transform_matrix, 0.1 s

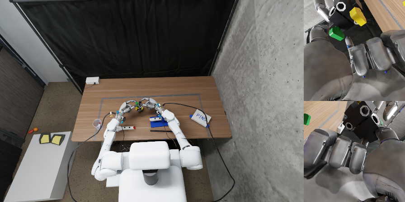R 551 75 222, -12 99 -2, -93 -10 36, 20, tips -59 -149 230, -57 -177 232, -30 -144 134, -9 -147 131, 10 -154 122. L 545 116 216, 10 -99 3, 93 9 -36, 42, tips -65 142 225, -63 195 226, -30 153 127, -9 155 123, 10 161 115. Camera -190 -2 1392, 54 -2 -84, -5 -100 -1
right matrix: -0.357 -0.927 -0.116 0.551 -0.060 -0.101 0.993 0.075 -0.932 0.361 -0.020 0.222; gripper: 0.020; thumb: -0.059 -0.149 0.230; index: -0.057 -0.177 0.232; middle: -0.030 -0.144 0.134; ring: -0.009 -0.147 0.131; little: 0.010 -0.154 0.122
left matrix: -0.357 0.928 0.105 0.545 -0.062 0.088 -0.994 0.116 -0.932 -0.362 0.026 0.216; gripper: 0.042; thumb: -0.065 0.142 0.225; index: -0.063 0.195 0.226; middle: -0.030 0.153 0.127; ring: -0.009 0.155 0.123; little: 0.010 0.161 0.115

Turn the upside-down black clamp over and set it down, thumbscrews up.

right matrix: -0.356 -0.927 -0.117 0.551 -0.061 -0.102 0.993 0.075 -0.932 0.361 -0.020 0.221; gripper: 0.000
left matrix: -0.356 0.929 0.104 0.545 -0.063 0.088 -0.994 0.112 -0.932 -0.360 0.027 0.218; gripper: 0.000; thumb: -0.061 0.149 0.223; index: -0.060 0.188 0.225
